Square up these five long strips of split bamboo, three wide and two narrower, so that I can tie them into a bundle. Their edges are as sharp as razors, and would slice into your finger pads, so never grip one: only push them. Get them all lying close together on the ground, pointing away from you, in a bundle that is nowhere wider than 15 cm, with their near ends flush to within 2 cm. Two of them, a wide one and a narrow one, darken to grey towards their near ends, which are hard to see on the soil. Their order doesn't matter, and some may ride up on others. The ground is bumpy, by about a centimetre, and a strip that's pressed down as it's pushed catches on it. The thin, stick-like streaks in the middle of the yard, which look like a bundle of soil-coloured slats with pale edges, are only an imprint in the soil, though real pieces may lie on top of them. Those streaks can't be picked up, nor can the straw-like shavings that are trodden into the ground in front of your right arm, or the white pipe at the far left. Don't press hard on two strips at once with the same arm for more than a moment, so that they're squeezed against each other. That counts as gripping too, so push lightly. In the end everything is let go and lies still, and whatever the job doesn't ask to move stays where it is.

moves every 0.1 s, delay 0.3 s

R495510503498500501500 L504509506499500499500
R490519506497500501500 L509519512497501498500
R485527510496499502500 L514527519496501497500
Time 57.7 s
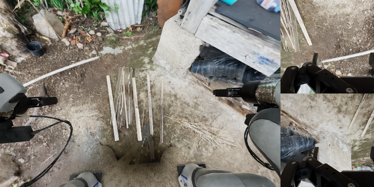C562 R598611311496587549400499493088e593569161 L413614300496588547400501491087e438568153

R485528511496499502500 L514527521496501497500
R485527510495499503500 L513526518496501497500
R485527511495500502500 L513526518496500497500
R484527511496500502500 L514526519496500497500
R484529511496499502500 L514527520496501497500
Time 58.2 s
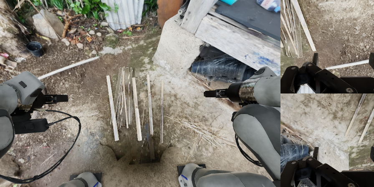C562 R592624315493590542400496492088e595563168 L419626307501591541400504493087e435560162

R490518507497499502500 L509517513
R490518507497500502500 L508516513498501498500
R488521508496500502500 L511520514497501497500
R483531511495499502500 L515529520496501497500
R489520510497499502500 L509519516498500498500
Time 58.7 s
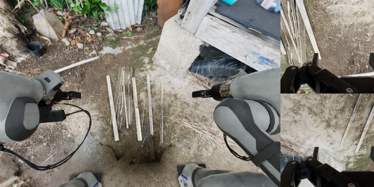C562 R586635319490593536401492492088e596554179 L425638314505593535401508493087e432550177

R490516508498500502500 L508516513498500498500
R488520507496499502500 L510519513497501497500
R484531510495499502500 L515530520495502497500
R490520510497500502500 L509519517497501498500
R491516508498500502500 L509516514497500498500
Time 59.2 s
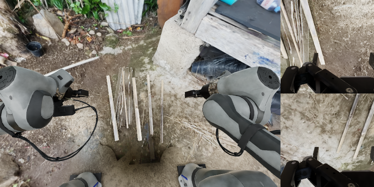C562 R580648322486595529401488491088e597548192 L431650321510595529401512494087e431545192

R487520506496499502500 L510518513497501497500
R483531510495499502500 L515530519496501497500
R490520511497500502500 L509520516498501498500
R491516509497499502500 L509516513498501498500
R488520507496499503500 L510518513497501496500
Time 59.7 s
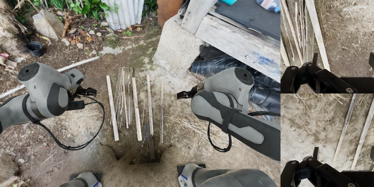C562 R573661327484596521401485492088e596544208 L437663329513597522401515494087e431543210

R483531511495499503500 L514530520495501496500
R489521510497500501500 L510521516497500498500
R490517508497500501500 L509516514498501498500
R488519507496499502500 L511518513497501497500
R484531510495499503500 L514529519495501497500
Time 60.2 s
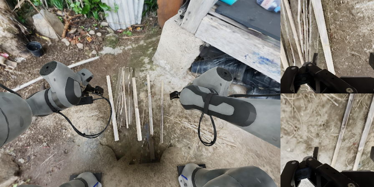C562 R568673331480597515402481492088e592543227 L442674337517597516402519494087e435545230

R490522511497500502500 L510521517497501499500
R490517509498499502500 L510516514498501497500
R488519507496499502500 L510518513497500496500
R485529509495499502500 L513528518496501497500
R489522510497500501500 L511522516497501499500
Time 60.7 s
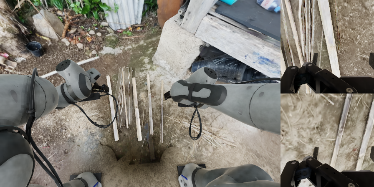C562 R562682335477597509403478492088e586545242 L447683343521597511403522494087e439550245

R491514507498500502500 L509512511498501498500
R492510504 L506509507498500497500
R492515505498500501500 L506513509498500498500
R494514506498500501500 L506514509
R495508505 L506508507499501499500
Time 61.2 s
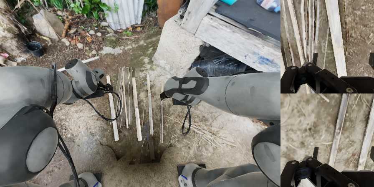C562 R557692338474597502404474493088e581549252 L452693349525597505404526494087e442555255

R496505504499499501500 L504505505
R496506502499500501500 L503506505499500498500
R496507502 L504506505
R497507503499500501500 L504506505499500499500
R497506503 L504505505
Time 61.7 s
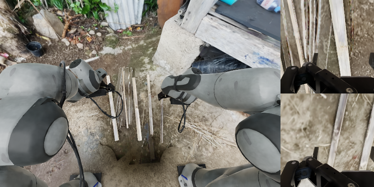C562 R554697339473596500404473493088e578552258 L454698352526596503404527494087e443559261

R498504502 L503503503499500499500
R499502501 L501501501
hold
hold
hold
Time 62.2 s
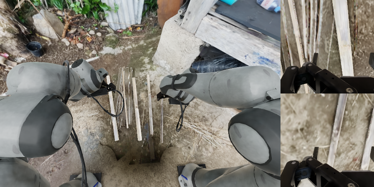C562 R554700340473596499404473494088e577553261 L455700353527596502404528493087e443561263

hold
hold
hold
R495511500499500500500
R490521499
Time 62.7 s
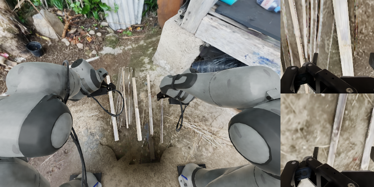C562 R553700340473596499404473494088e577554262 L455700354528596502404528493087e443561263

R489524500
R492517501
R492506501
R490504500
R486504499
R485502499
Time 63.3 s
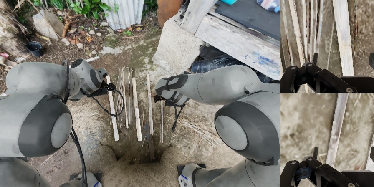C562 R549708340472596498404472494088e574558267 L455700354528596502404528493087e443561263

R481500499
R478499498
R475501498
R476501498
R477501499
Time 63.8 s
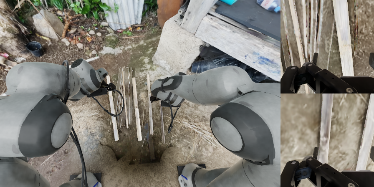C562 R540709339472596498404472494088e571559267 L455700354528596502404528493087e443561263

R478500498
R477500498
R476500498
R477500499
R477500499
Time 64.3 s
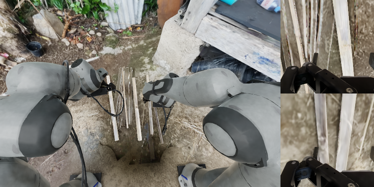C562 R528709338472596498404472494088e567560267 L455700354528596502404528493087e443561263

R477500499
R477500498
R477501498
R478501499
R478500499
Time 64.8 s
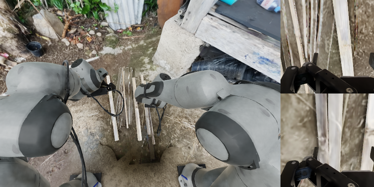C562 R515709338472596498404472494088e562562267 L455700354528596502404528493087e443561263

R479500499
R479499498
R480500499
R480499499
R481499499
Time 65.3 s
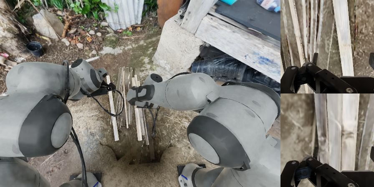C562 R504709337472596498404472494088e558564267 L455700354528596502404528493087e443561263

R482499499
R483499499
R484499499
R484499499
R484499499
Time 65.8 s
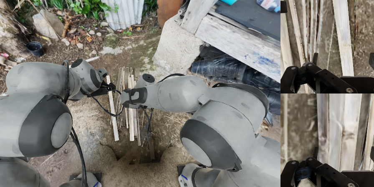C562 R494709336472596498404472494088e554566267 L455700354528596502404528493087e443561263

R485499499
R484498499
R484498499
R484499499
R485499499
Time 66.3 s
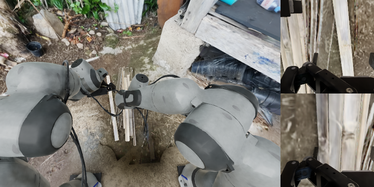C562 R486708336472596498404472494088e550568266 L455700354528596502404528493087e443561263

R485499499 L505511496
R484498499 L510521493
R498490500 L511523494
R511481501 L508515498
R521473498500497499500 L508506500
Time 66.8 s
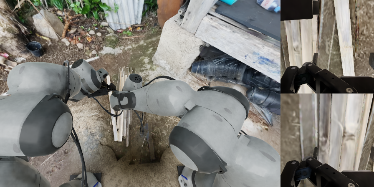C562 R478708335472596498404472494088e549568265 L457704352528596501404528493087e443562264

R521471492501495498500 L510505501
R519480483503489496500 L513504502
R519488476505484495500 L514501502
R519491473506482495500 L515498502
R520490474507482495500 L516498501
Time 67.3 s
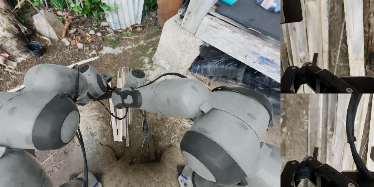C562 R485697333474597498405474485088e554562260 L462709352528596502404528494087e445565267

R518491473506483494500 L517499501
R515493472506483494500 L516500501
R510496473506483495500 L515500502
R509497473506483495500 L515499502
R505499472506482495500 L503491501
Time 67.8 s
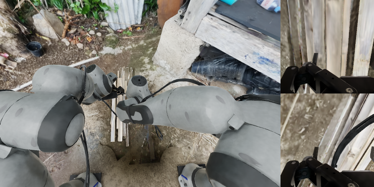C562 R492693319484599501414486452088e559554251 L471709352528596502404529494087e448565267

R502501472506482495500 L491484499
R500502473506484495500 L478475497
R501502475506485495500 L476471495
R501500483504490497500 L484479496
R501500484504491497500 L481484496
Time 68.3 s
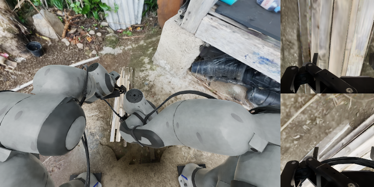C562 R493693304491599506434499425088e562550244 L470703353528596502404528493087e448563265

R501501484504489497500 L474485496
R500501479504488497500 L468481496
R500501480504489497500 L469479495
R500501482505488496500 L472482495
R500501481505489497500 L472484495
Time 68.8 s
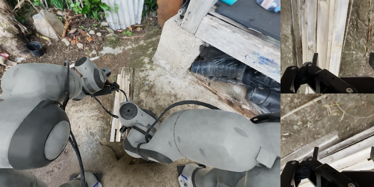C562 R492694294495599512451508413088e563549240 L458693352528596502404528493087e443557258

R501501481504489497500 L471481495
R501500481504488497500 L470481496
R500501481504489497500 L471482496
R500500489503494498500 L483490497
R501500489503493497500 L497497498
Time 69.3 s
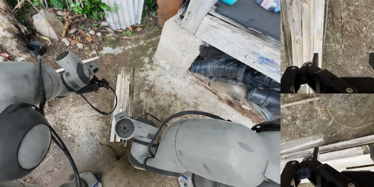C562 R492695285497598518473516405088e563548237 L443683351528596502404528493087e438553253

R500500485504489497500 L503502499
R499501480504489497500
R502500489502495498500 L498500499
R502499495502496499500
R500499493502494499500
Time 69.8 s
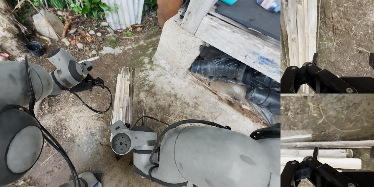C562 R490696276498597523491523403088e563548235 L439681350528596502404528493087e436552251

R500500490502494499500
R501500491502496498500
R501500494502496498500
R501499493502496499500
R500499493502496499500
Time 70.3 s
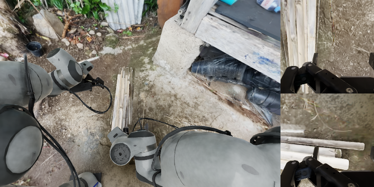C562 R490696272499597525500525403088e564547234 L439681350528596502404528493087e436552251

R501499495502497499500
R501500498
hold
R501499501
hold
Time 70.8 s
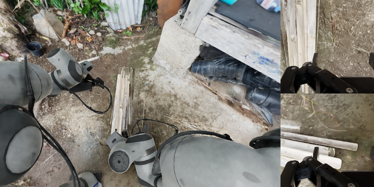C562 R490696269499596527506527404088e563547233 L439681350528596502404528493087e436552251

hold
R497510500503503500500
R493521498506506501500
R492525499506505501500
R493519501504503500500
R497509507
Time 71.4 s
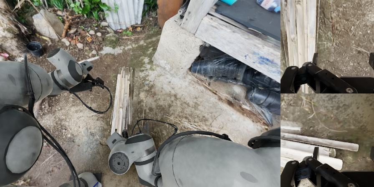C562 R490700269500595531502531405088e561548233 L439681350528596502404528493087e436552251

R499508508
R499507510
R499504512
R498500515
R498500517
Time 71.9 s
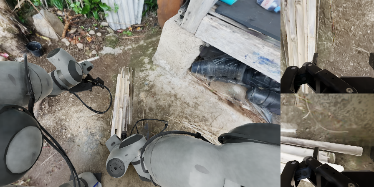C562 R488706272501594535499535406088e552553236 L439681350528596502404528493087e436552251

R496501521
R494502523
R494502523
R495502523
R497501523
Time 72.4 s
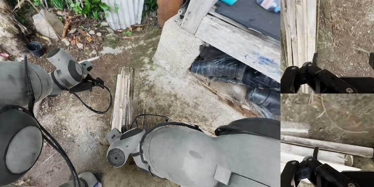C562 R487706282501594535499535406088e551554239 L439681350528596502404528493087e436552251

R498501524
R499501524
R499501523
R499501523
R499501522
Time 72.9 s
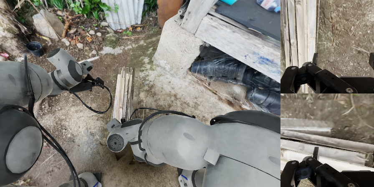C562 R486706294501594535499535406088e550556243 L439681350528596502404528493087e436552251

R499492506
R499483490
R497479472
R495482467
R494489472
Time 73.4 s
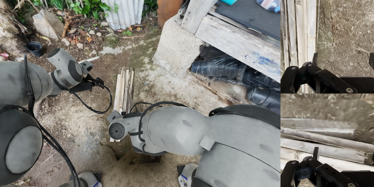C562 R485703300500594535499535406088e550556245 L439681350528596502404528493087e436552251

R492495473
R490500471
R488503465
R492502478
R493506484
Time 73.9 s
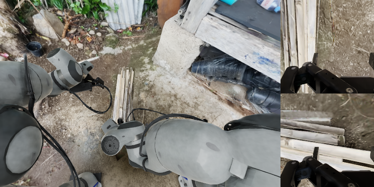C562 R481698285500594535500535406088e554552239 L439681350528596502404528493087e436552251

R491511483
R491516488
R495517502
R500514515
R500512511
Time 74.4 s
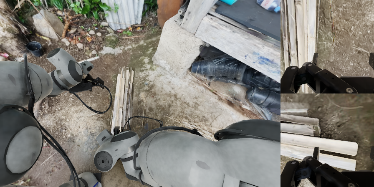C562 R476702274501594534500534406088e551554237 L439681350528596502404528493087e436552251

R499505509
R498501512
R499501517
R499502520
R499502523
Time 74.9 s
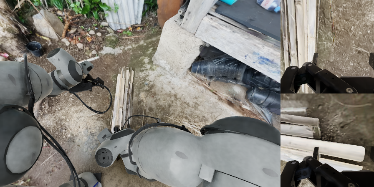C562 R477706280501594535499535406088e547557240 L439681350528596502404528493087e436552251

R499500526
R499500526
R499501526
R498501524
R498501525
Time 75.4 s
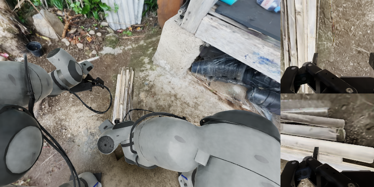C562 R477706293501594535499535406088e546558244 L439681350528596502404528493087e436552251

R499494508
R499487492
R497479475
R497475473499500500500
R492486470497500500500
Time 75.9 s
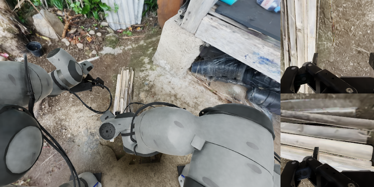C562 R476704300500594535499535406088e547559246 L439681350528596502404528493087e436552251

R489498470496500500500
R486504472496500499500
R491502484
R493500489
R494502488499501500500
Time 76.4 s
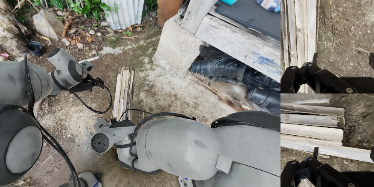C562 R471698285500595531500531405088e551555241 L439681350528596502404528493087e436552251

R493502485
R494502488498500500500
R495501492
R496502493
R496501493
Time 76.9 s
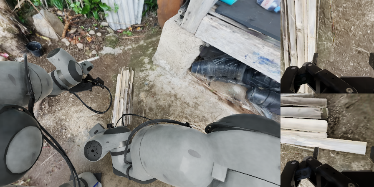C562 R468698279500596530499530404088e549555240 L439681350528596502404528493087e436552251

R496501493
R496501493499500500500
R497501494
R499501497
hold
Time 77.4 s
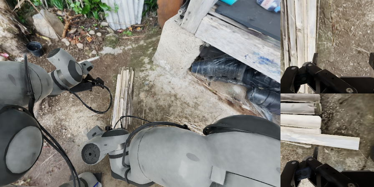C562 R466698276500596529499529404088e549555239 L439681350528596502404528493087e436552251

hold
hold
R500511502
R500521504
R499522507
R499515507
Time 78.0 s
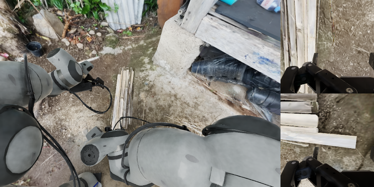C562 R466699275500596528499528404088e548556240 L439681350528596502404528493087e436552251

R499505509
R499504510
R499503514
R499501516
R499499520
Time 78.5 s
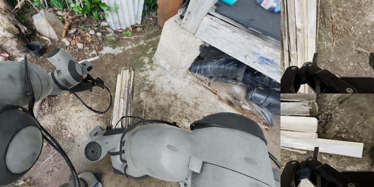C562 R466706279500596528499528404088e544560243 L439681350528596502404528493087e436552251

R499500523
R499501524
R499501523
R499500521
R499500521
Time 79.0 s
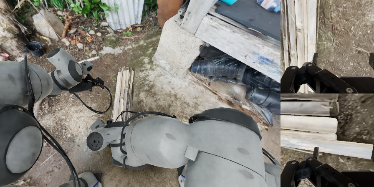C562 R466706290500596528499528404088e543561246 L439681350528596502404528493087e436552251

R499501520
R499501519
R499492504
R500483491
R503476487498502500500
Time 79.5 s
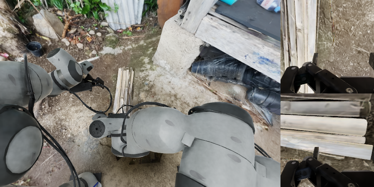C562 R466706300500596528499528404088e544562249 L439681350528596502404528493087e436552251

R507475494498505500500
R511485514496510503500
R514493526495515505500
R515498534494517505500
R513497532494516505500
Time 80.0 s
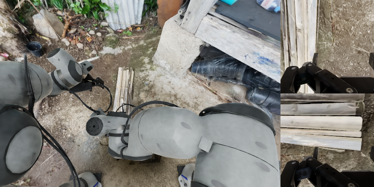C562 R467696299501597525491525404088e549559249 L439681350528596502404528493087e436552251

R505498516496509503500
R507497518497509503500
R510497523496514504500
R509497522497510503500
R509498522496510503500
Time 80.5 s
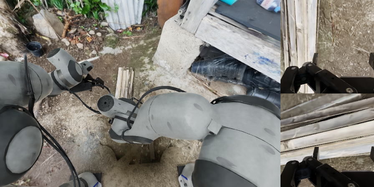C562 R474695312499598518465516408088e553559254 L439681350528596502404528493087e436552251

R507498521495514504500
R508497522496510503500
R510499524497509503500
R507499521495514504500
R507498521497510503500
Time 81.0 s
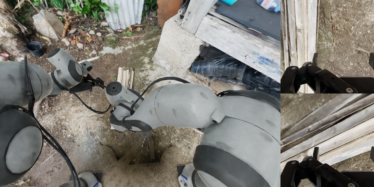C562 R480693326496599512445507417088e555559258 L439681350528596502404528493087e436552251

R508500524496510503500
R504503522495514504500
R509504535494517505500
R510505537495517505500
R506506532495517505500
